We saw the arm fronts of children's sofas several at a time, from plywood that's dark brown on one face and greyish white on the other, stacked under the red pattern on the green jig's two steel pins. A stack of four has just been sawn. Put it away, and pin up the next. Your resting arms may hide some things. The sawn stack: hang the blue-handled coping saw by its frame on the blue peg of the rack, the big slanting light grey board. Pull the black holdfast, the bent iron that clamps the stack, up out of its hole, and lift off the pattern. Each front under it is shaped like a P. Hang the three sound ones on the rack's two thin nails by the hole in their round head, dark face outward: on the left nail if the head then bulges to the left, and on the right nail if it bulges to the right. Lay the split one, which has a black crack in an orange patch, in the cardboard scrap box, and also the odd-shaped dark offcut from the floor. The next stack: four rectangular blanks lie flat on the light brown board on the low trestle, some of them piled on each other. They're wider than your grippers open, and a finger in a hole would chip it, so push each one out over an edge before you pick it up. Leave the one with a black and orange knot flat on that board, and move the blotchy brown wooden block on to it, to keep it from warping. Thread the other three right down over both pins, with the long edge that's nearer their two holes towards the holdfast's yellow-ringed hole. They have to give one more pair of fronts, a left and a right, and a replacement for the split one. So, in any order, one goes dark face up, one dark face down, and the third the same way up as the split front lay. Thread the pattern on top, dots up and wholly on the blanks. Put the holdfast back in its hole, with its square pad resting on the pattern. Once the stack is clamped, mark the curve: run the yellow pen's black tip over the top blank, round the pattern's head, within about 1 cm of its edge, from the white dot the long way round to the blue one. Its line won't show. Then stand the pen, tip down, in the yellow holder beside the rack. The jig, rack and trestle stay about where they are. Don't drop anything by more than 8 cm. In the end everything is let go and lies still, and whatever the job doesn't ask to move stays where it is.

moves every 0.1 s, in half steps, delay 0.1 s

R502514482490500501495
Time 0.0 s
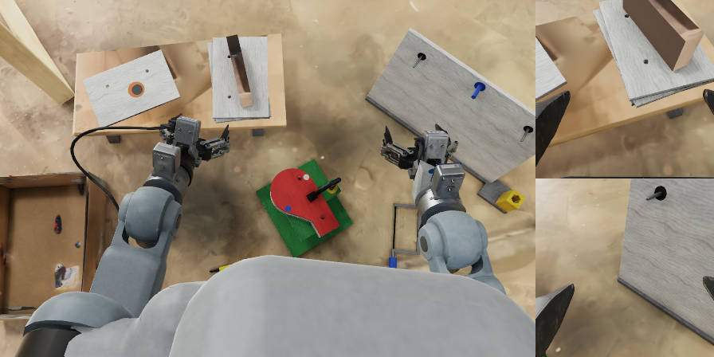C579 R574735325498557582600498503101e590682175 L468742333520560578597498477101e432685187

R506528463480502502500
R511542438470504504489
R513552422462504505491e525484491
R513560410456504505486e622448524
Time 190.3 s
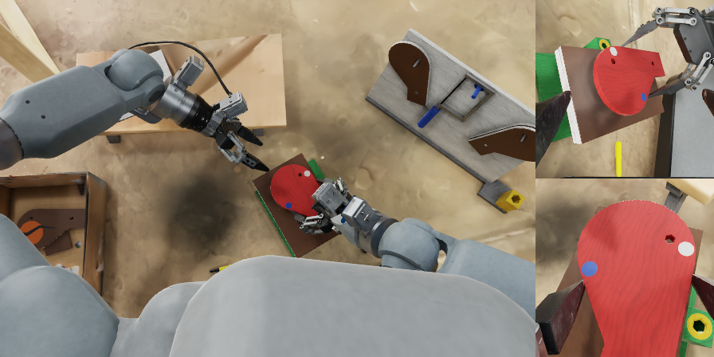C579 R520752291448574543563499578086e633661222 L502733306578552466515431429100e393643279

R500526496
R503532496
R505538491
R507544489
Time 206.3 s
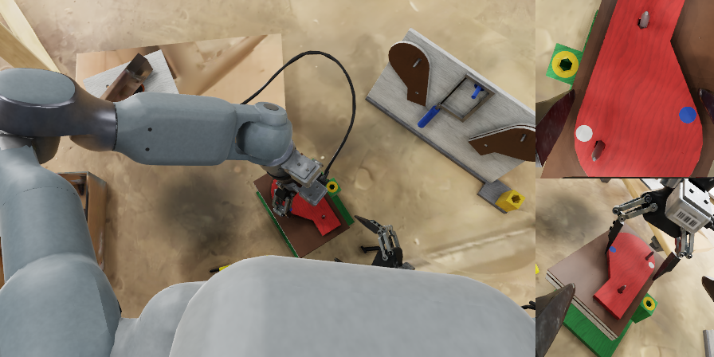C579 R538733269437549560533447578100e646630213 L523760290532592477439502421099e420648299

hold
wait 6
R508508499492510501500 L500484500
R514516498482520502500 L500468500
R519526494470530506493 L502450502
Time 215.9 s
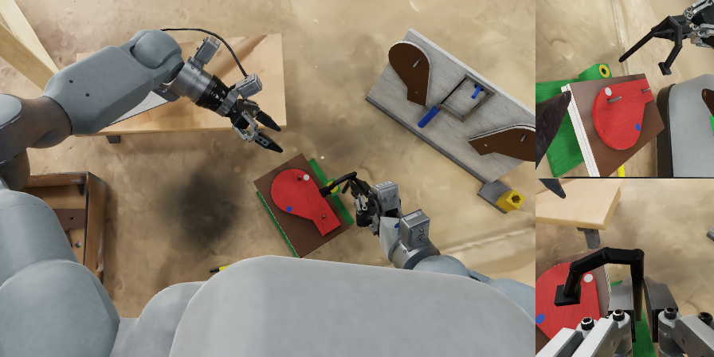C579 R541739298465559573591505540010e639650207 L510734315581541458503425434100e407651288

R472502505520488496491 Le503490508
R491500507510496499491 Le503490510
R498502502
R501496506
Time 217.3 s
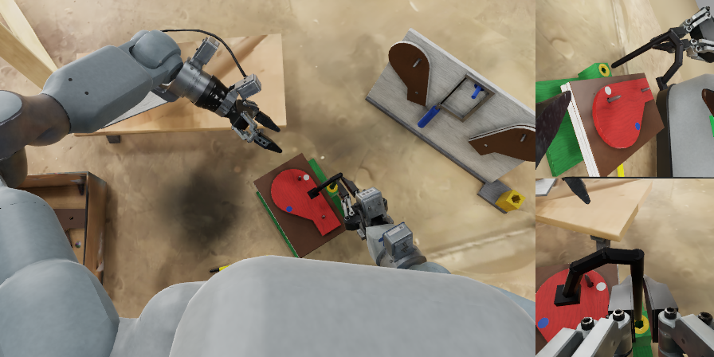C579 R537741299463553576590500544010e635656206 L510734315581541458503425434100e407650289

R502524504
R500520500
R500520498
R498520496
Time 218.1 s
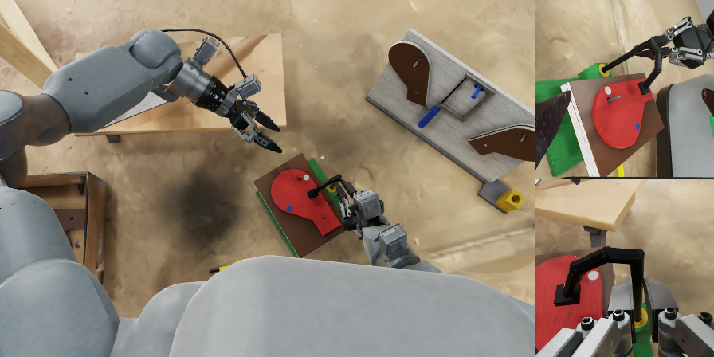C579 R538748299464554576590500543010e633660206 L510734315581541458503425434100e407650289

hold
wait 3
R500514500
R500528500
R500532500
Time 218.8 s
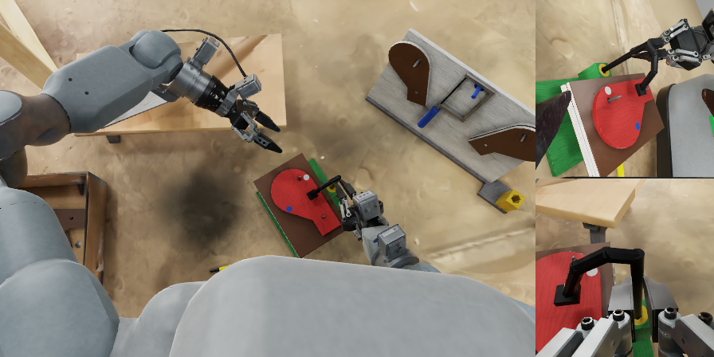C579 R538751299464553576590500543010e632661206 L510734315581541458503425434100e407650289

R502530500
R500522500
R500518500
R500510500
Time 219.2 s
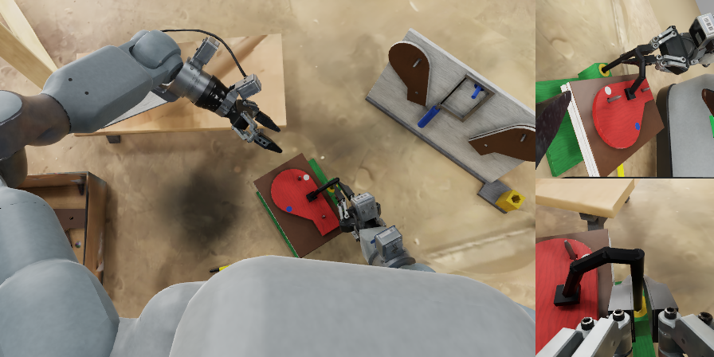C579 R538755299464553576590500543010e631663206 L510734315581541458503425434100e407650289

hold
R500504498498500500520
R500504498498500500520
R500502500500500500516
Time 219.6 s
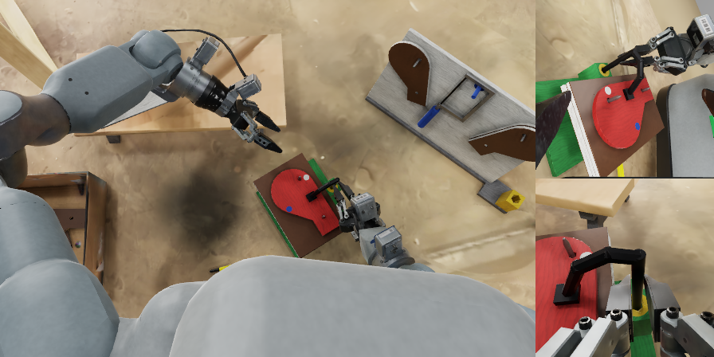C579 R538756299463554576590500543024e630663206 L510734315581541458503425434100e407650289

R500500500500500500505
hold
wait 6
R510486479
R519472459
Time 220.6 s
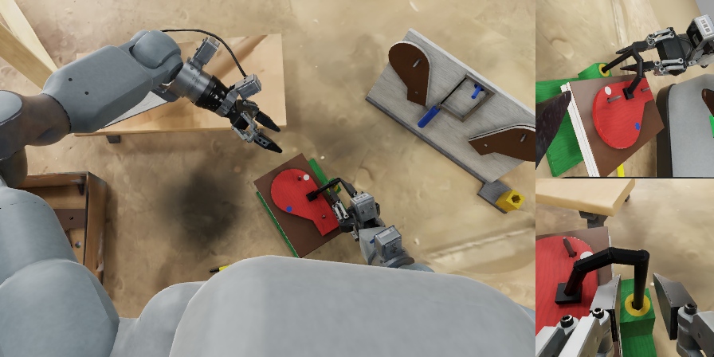C579 R538755298463553576590500543028e632661206 L510734315581541458503425434100e407650289

R497466440491486495500
R468464433485472492500
R431460432480456488500
R407464431474446485500
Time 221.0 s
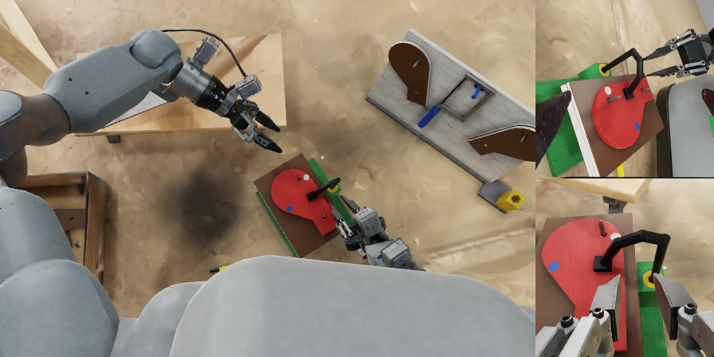C579 R531749281452567557577500564028e636655209 L510734315581541458503425434100e407650289

R392472436474438485500
R384484439474434483500
R385514449479430480500e447584593
R386536457484428482500
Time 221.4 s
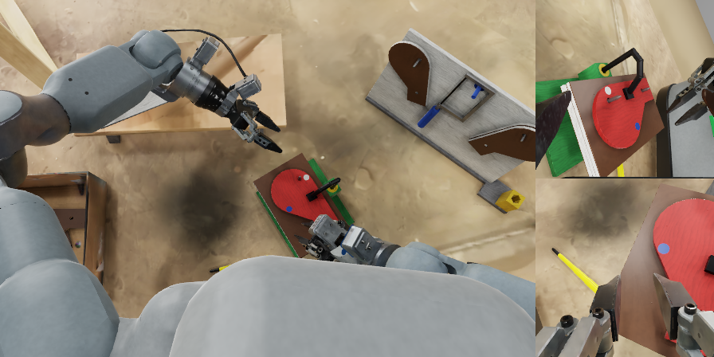C579 R511748269444580521542506590028e632659225 L510734315581541458503425434100e407650289

R409572463491432477500
R426592469499430476500
R450596472503436475500
R461588480504448479500
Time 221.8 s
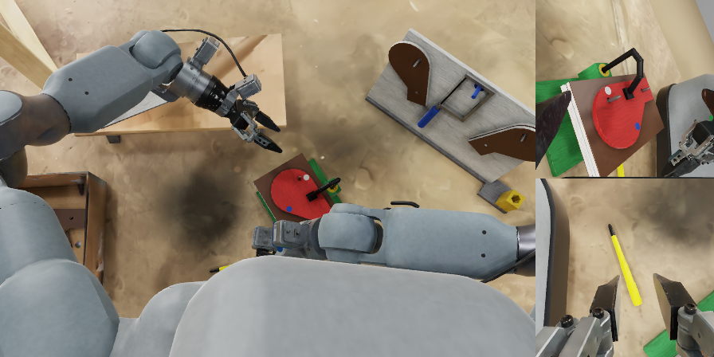C579 R493763260453588491496508600028e613665260 L510734315581541458503425434100e407650289

R474566487502464484500
R481544492503476490500e424488568
R492522501501488494500e459486541
R499510506
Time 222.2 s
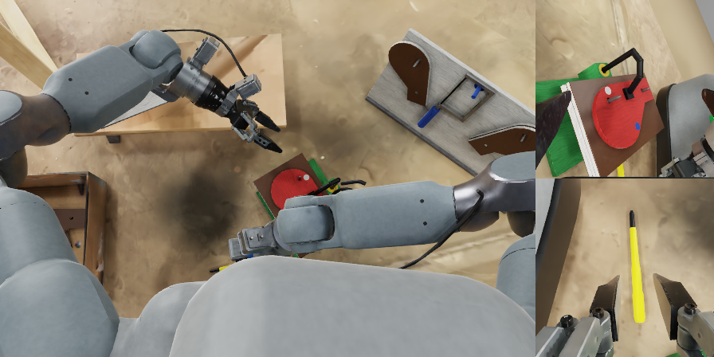C579 R488772258463591483477509597028e598665276 L510734315581541458503425434100e407650289

R502504504
hold
hold
R491524495
R487548490
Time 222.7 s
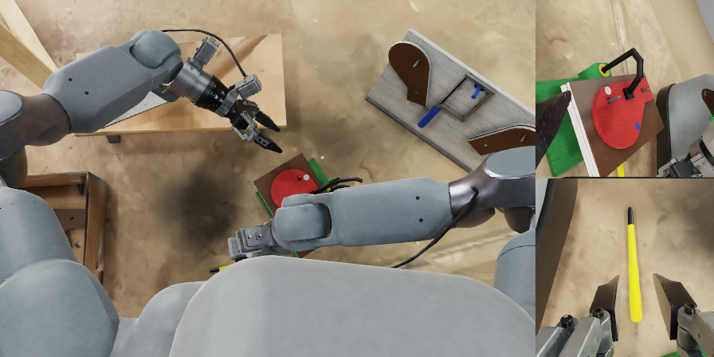C579 R487775258463592483477508597028e595666276 L510734315581541458503425434100e407650289

R486562486
R486564488
R489548493e468512504
R496534497e477502509
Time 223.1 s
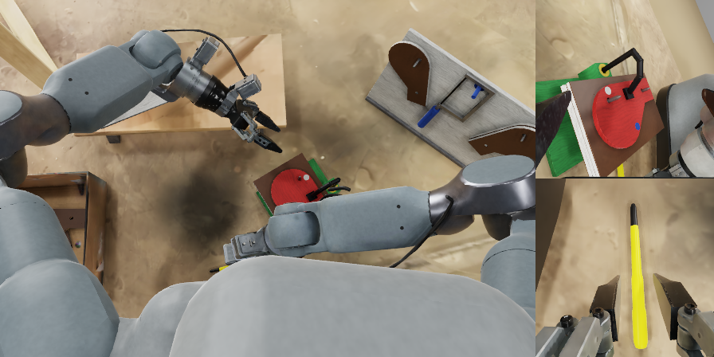C579 R485786255463591483477509597028e590670275 L510734315581541458503425434100e407650289

R498526504
R500526502
R498526498
R498526500
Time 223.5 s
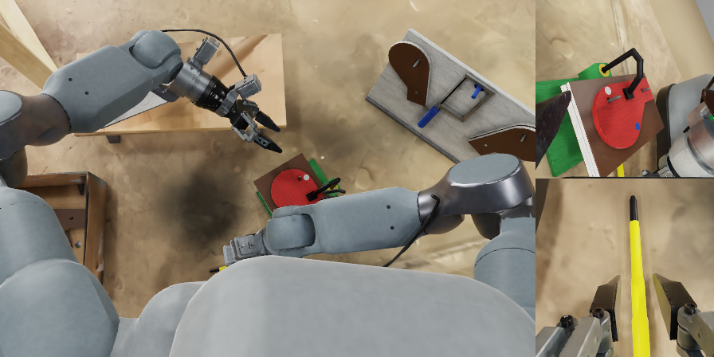C579 R485790255464592483477509597028e587671276 L510734315581541458503425434100e407650289

R498516500
R500506498
hold
hold
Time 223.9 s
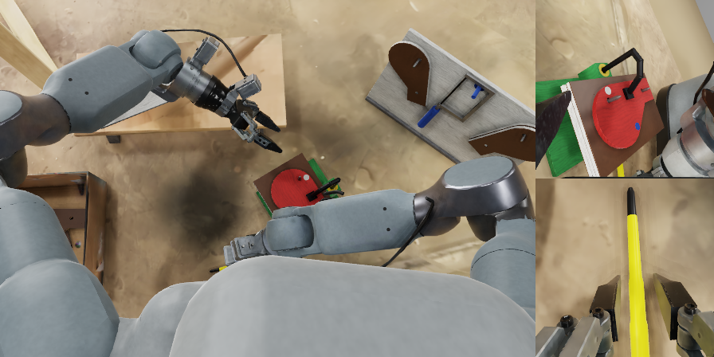C579 R485792255464592483477509597028e586672275 L510734315581541458503425434100e407650289

hold
R498502498
R498504498
R498506500
R498506500
R500504500
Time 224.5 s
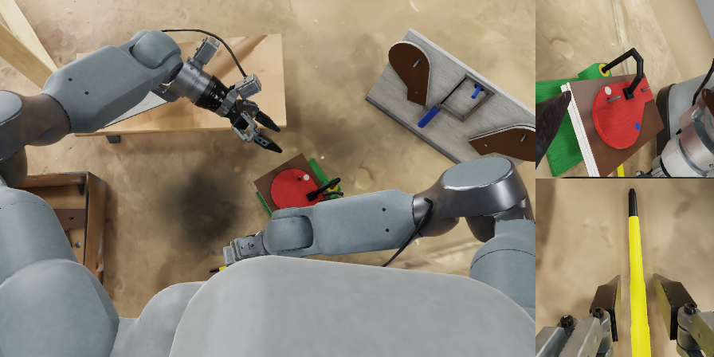C579 R484792255463592483477508597028e586672275 L510734315581541458503425434100e407650289

R504504500
R504504500500500500471
R504504500500500500471
R504502500500500500482
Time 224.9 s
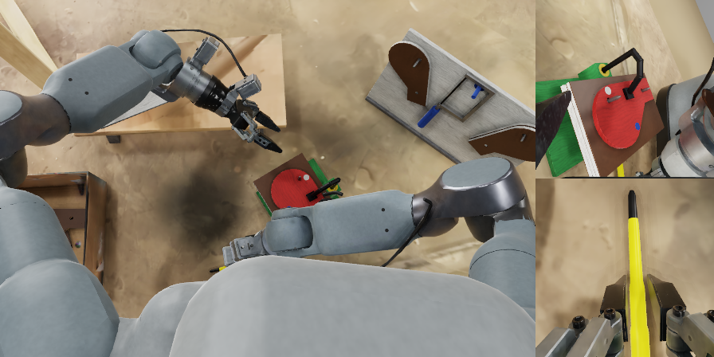C579 R484793255463591483477508597014e586672275 L510734315581541458503425434100e407650289

R502500500500500500487
R502500500500500500487
R502500500500500500487
R502502502
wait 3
R502476502 L483498506494490499500
R502452502 L463496514490480497500
R497426510504494500490 L436500522484468498500
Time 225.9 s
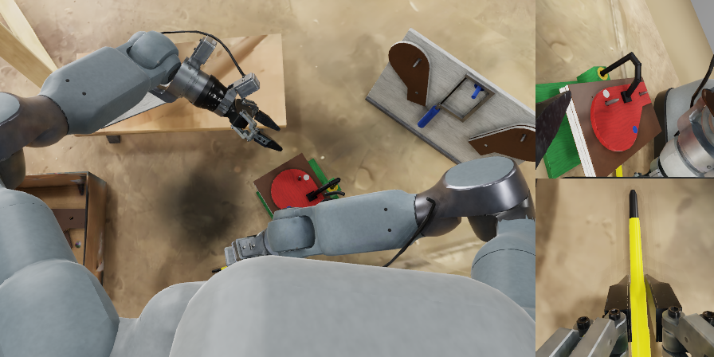C579 R486789255464592483477509597014e587670277 L507733317584538462506423437100e404650286

R494414517508488501490 L429498527481462494500
R497392529510480499490 L440500517485470496500
R504376534512476497490e495398577 L457502511490480497500
R505366544516472498490 L483498506494490499500
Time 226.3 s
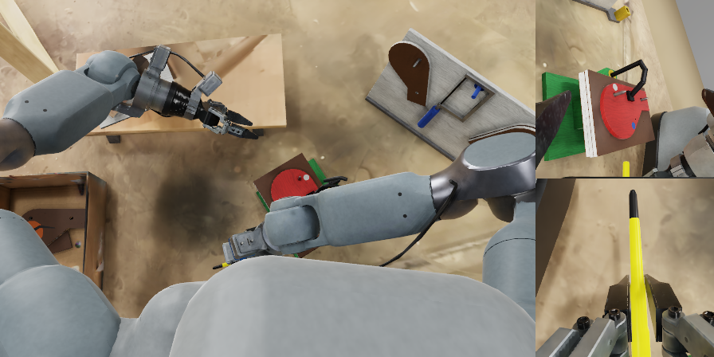C579 R488770261469594485466504594014e588655286 L496732321592532478516416448100e397650279

R509368541518468496490 L492502501
R522378552521466493490e460332571
R532386565523462491490
R550406577525460487490
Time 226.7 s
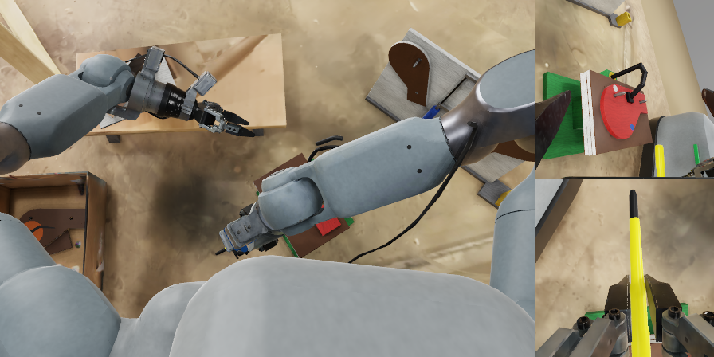C579 R493745272477597491445494583014e583625300 L495732322592532478517416449100e396650278

R553420590529458486490
R568446597528458483490
R573462602528460483490
R579472603528460481490
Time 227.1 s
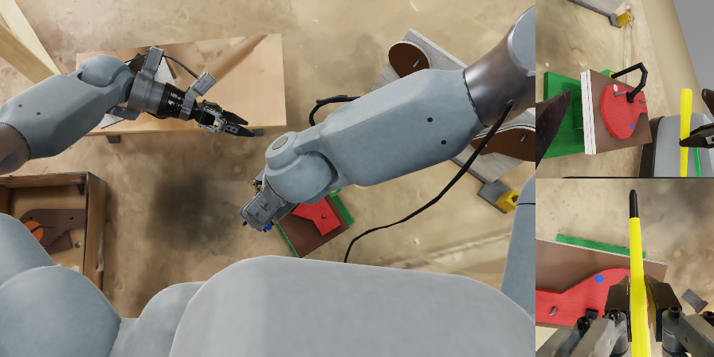C579 R505733293488599506422487561014e580599302 L495732322592532479517416449100e396650278

R579476605528460481490e508440485
R577482602532460480490e513462488 Le501492508
R574488592534462480490 Le501490510
R556502550535460476490
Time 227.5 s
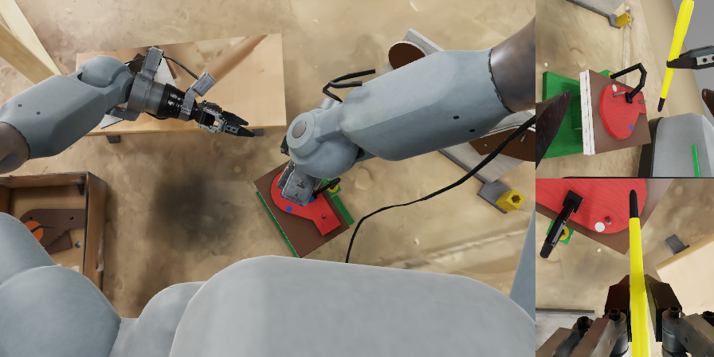C579 R521729315497596528406488532014e577589300 L495732321592532479517415449100e396649278

R538514518539462473490e443520515
R521534489532470478490e450558522
R513552476520480485490
R504554481509488491490
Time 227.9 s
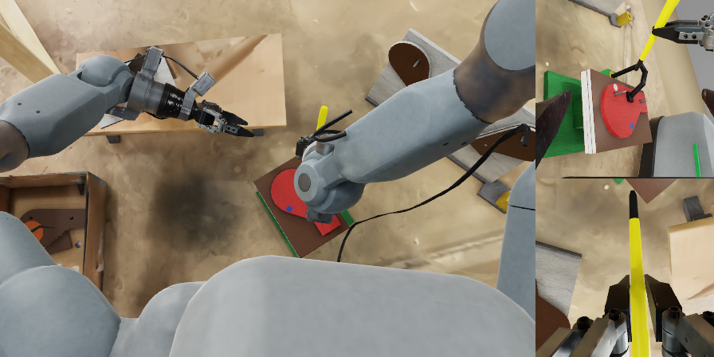C579 R526734317503587549400499507014e572595302 L495732322592532479517416449100e396649279

R501548494506498497490e591630501
R498528496506502501490e594608497
R503518488500506502490e552558494
R489502495
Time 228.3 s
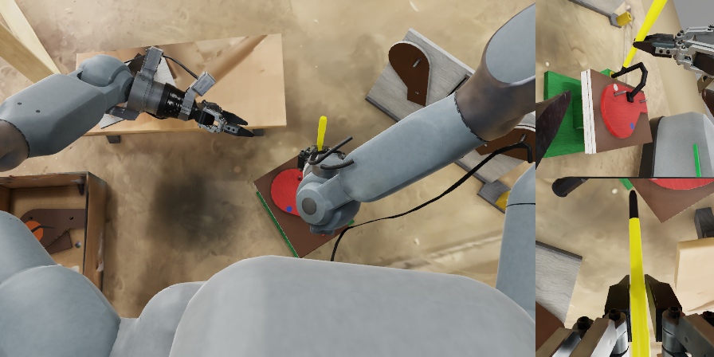C579 R527740317504585552400501507014e579609303 L495732322592532479517416449100e396648279

R494498499
R496500498
R496500498
R496498498
hold
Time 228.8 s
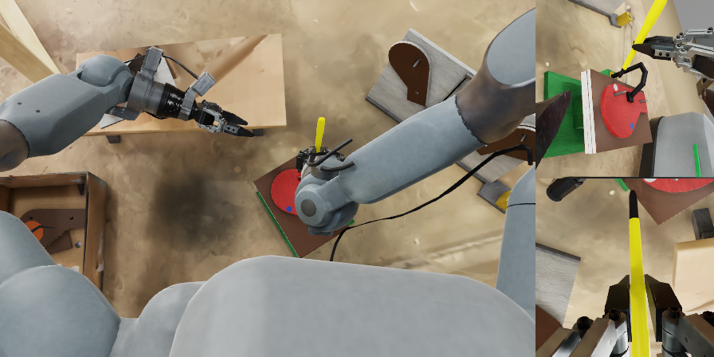C579 R527740317504585552400500506014e579610303 L495732322592532479517416449100e396648279

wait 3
R498508498
R498518498498498500490
R498520498e529538492
R500516500e539544489
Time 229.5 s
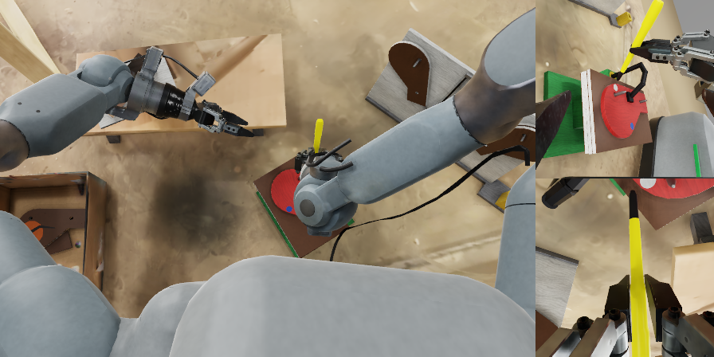C579 R526742317503586552400500504014e580613303 L495732322592532479517416449100e396648279

R504512498
R500508500
R491504507502488502490e527522491
R479504513502476502490e537522488
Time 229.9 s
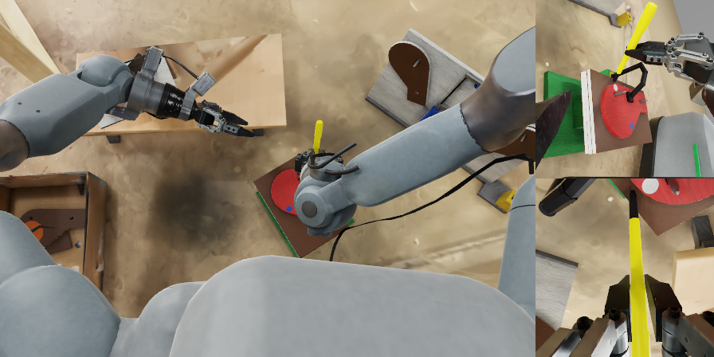C579 R525744317499585552400500498014e585617301 L495732322592532479517416449100e396648279

R479504509502472500490
R469502512504468500490
R471502512502466500490e525508491
R467500510502464502490e537512486
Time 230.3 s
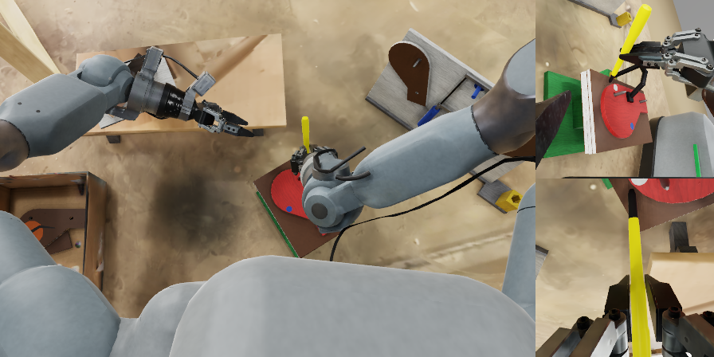C579 R518744319488585552403500476014e589618300 L495732322592532479517416449100e396648279

R473502507502468502490
R466502504502466502490
R470502504504468500490
R470502500504468500490e510500497
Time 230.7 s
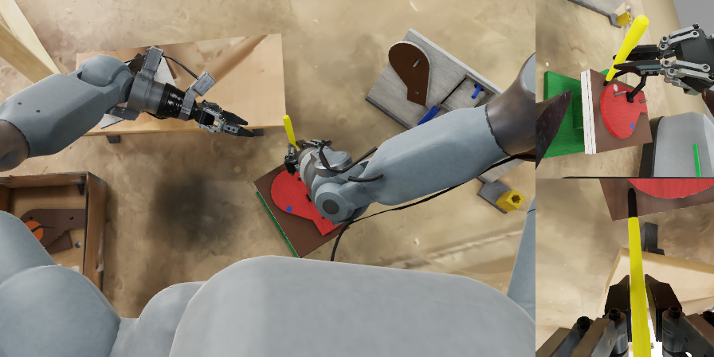C579 R512744320474583549411500454014e592617299 L495732322592532479517416449100e396648279

R469502496502466500490e517504494
R473502495500468502490
R469500492502466504490
R473502491502466502490
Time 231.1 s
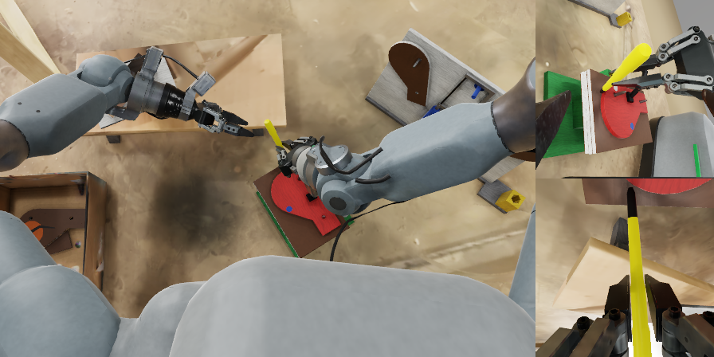C579 R505744318461582542426500433014e593616299 L495732322592532479517416449100e396648279

R472504485502466500490e506500497
R474502487502468500490e510504497
R476502485500470502490
R474502481500468502490
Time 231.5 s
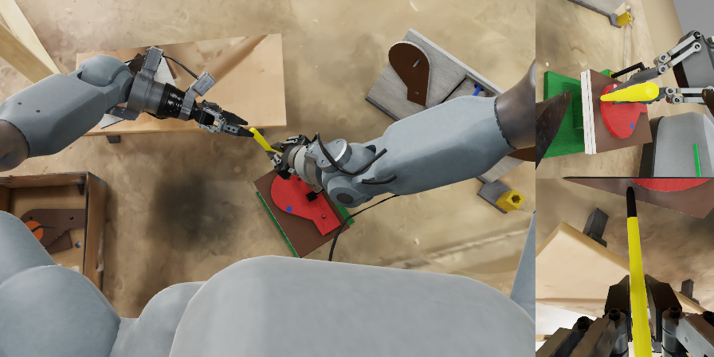C579 R497744314450581531447500415014e593614299 L495732322592532479517416449100e396648279

R478504481500466500490
R479502478500466500490e502502500
R483502478502468500490e510508497
R483502476500470502490
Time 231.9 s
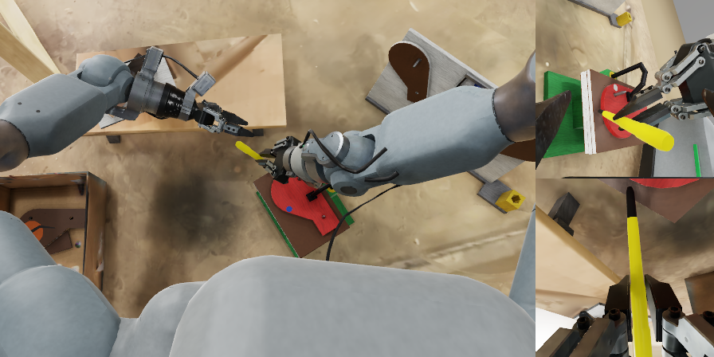C579 R493744310445581520467500406014e591613299 L495732322592532479517416449100e396648279

R483502472500468500490
R486504471500468500490
R488502469500466500490e504508500
R490502471500466500490e510512497
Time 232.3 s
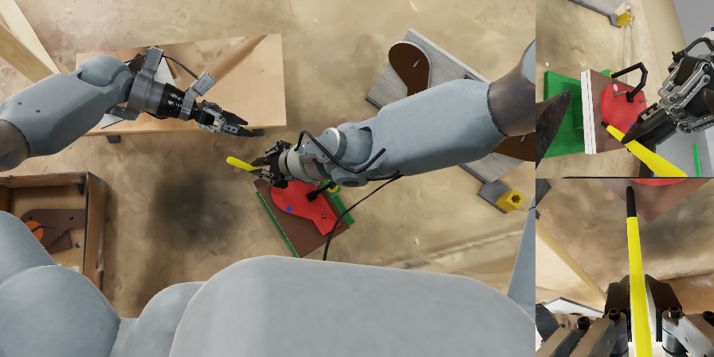C579 R490744303441581506491501400014e590612300 L495732322592532479517416449100e396648279

R490502471498470502490
R492502471500470502490
R496502466500468502490
R500502466500466500490e502510500
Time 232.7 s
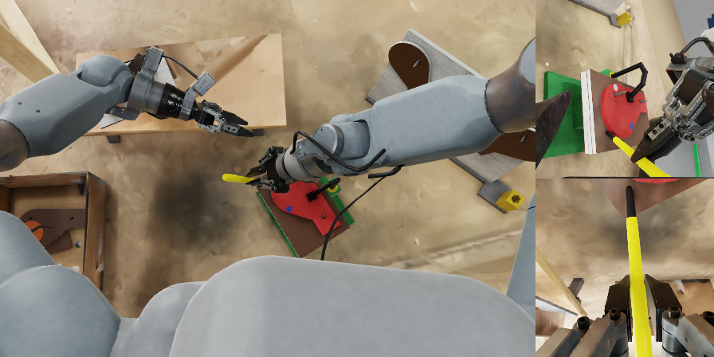C579 R488744296440580491514500401014e589613300 L495732322592532479517416449100e396648279

R504504469500466500490e508516497
R502502469498470502490
R506502467498470500490
R510502465500468500490
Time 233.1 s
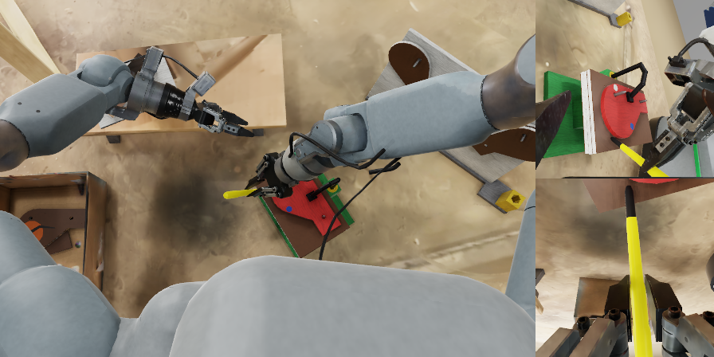C579 R489744288444579475540500408014e588614300 L495732322592532479517416449100e396648279

R513502470500466500490e504516498
R515504470498466500490e512524497
R511502474498470502490
R517502470498470502490
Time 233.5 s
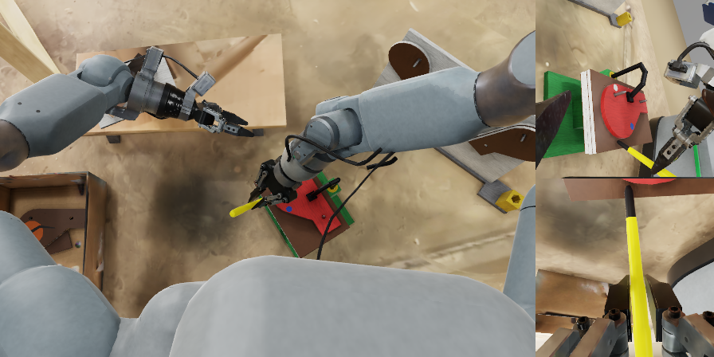C579 R492744281451578462561500421014e587616301 L495732322592532479517416449100e396648279

R520502467500468500490
R523502473500468498490e504520498
R525502475498466500490e509528495
R522502479498470502490
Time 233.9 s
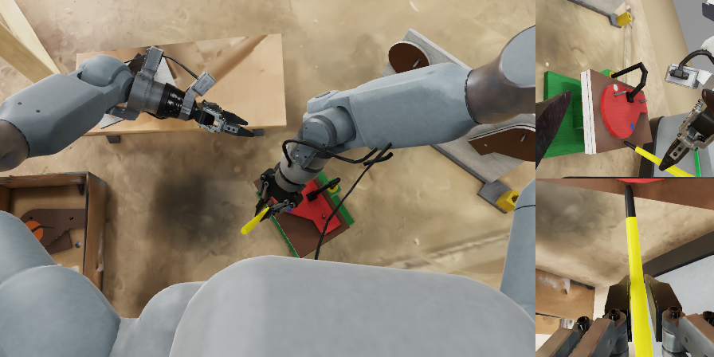C579 R496744276460578452577500436014e586617301 L495732322592532479517416449100e396648279

R524502481498478500490
R526502479498484500490e513514494
R530504482498492500490e531516488
R532502482
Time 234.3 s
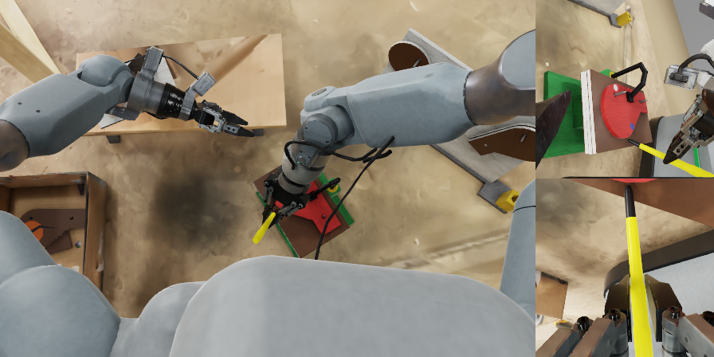C579 R500744273465578448584501445014e588619300 L495732322592532479517416449100e396648279

R536500482
R536498484
R521484491
R507472495
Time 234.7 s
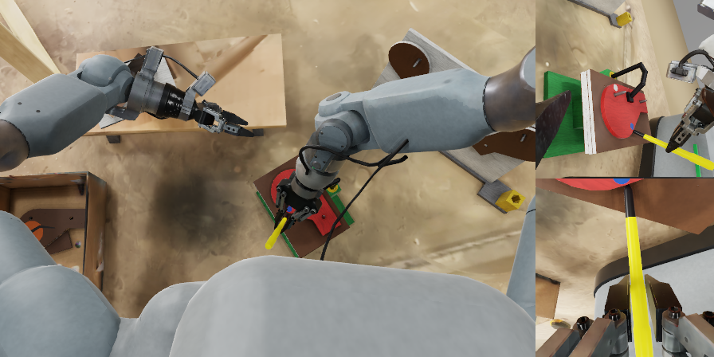C579 R506742270465577447584500445014e593618299 L495732322592532479517416449100e396648279

R502480498
R502494498
hold
hold
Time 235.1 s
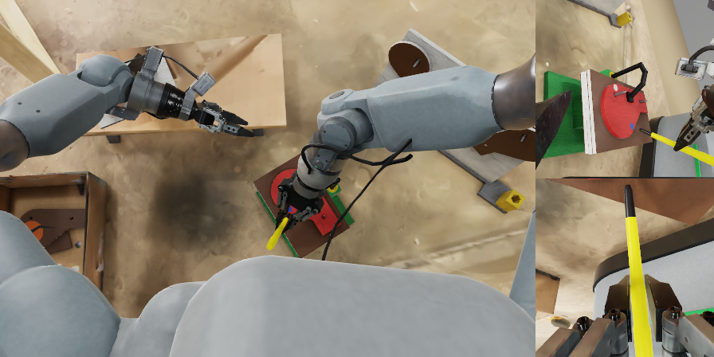C579 R506740270465577447584500446014e595615298 L495732322592532479517416449100e396648279

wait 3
R503476506498504502490
R503454512497506504490
R503446544494520515490
R502448568490532521490
R512448597489546526490
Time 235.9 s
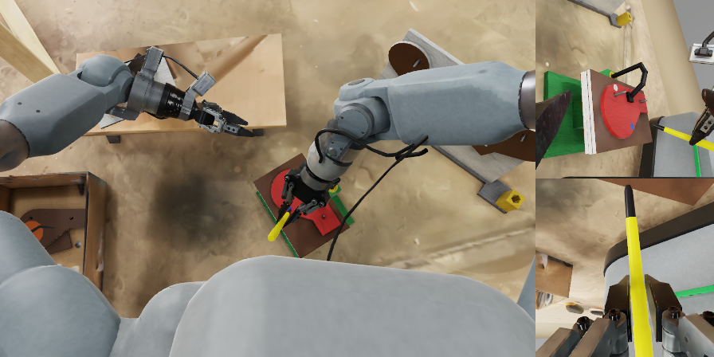C579 R507730277452571448575504434014e604614293 L495732322592532479517416449100e396648279

R511440607486552532490
R516440613486554532490e585536435
R516442613485552530490e573544435
R514438613484552532490
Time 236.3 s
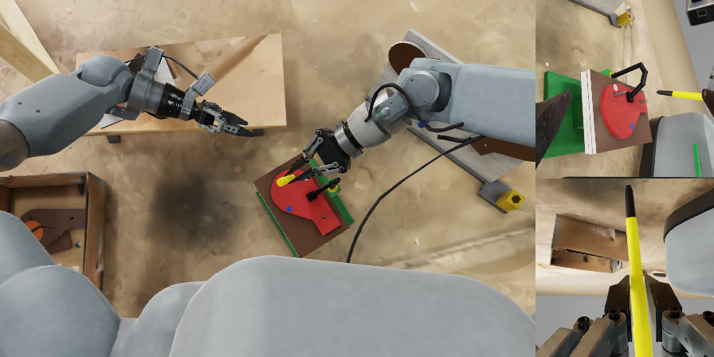C579 R510717299421550466543508410014e619618282 L495732322592532479517416449100e396648279

R515440611486552532490
R517442609485552530490
R517440609486554532490e537548443
R517438609486552532490e533554444
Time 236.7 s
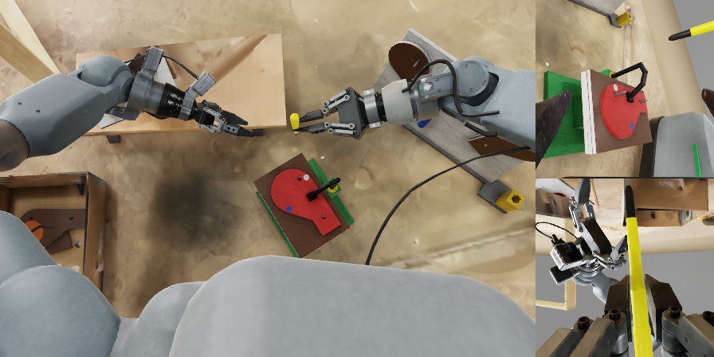C579 R513704322404527496505503400014e628624272 L495732322592532479517416449100e396648279

R517438609484554532490
R513436611486552532490
R514438603484550532490
R514438603484552532490e508542469
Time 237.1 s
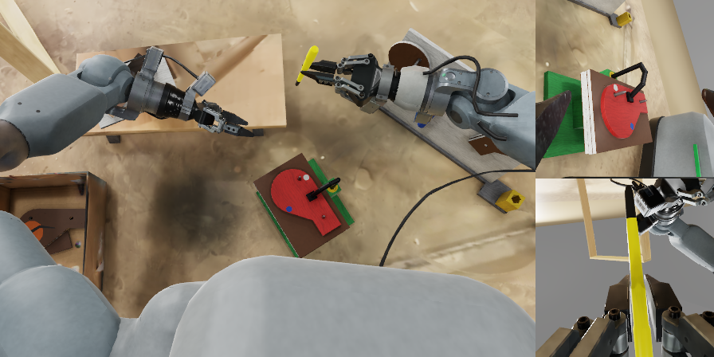C579 R517689348407504537463484408013e632633263 L495732322592532479517416449100e396648279

R514436603486552532490e504546469
R516434599484552532490
R516434597484550532490
R519448576485550530490
